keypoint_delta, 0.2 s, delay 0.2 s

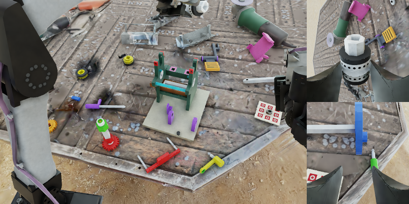R 364 496 396, 42 36 84, 89 -34 -30, 48. L 76 287 538, 85 51 12, -35 72 -60, 43. Camera 558, -6 78 62, 100 8 0

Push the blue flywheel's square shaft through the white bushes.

R502503501506500497497501499 L500500500515469526485531474
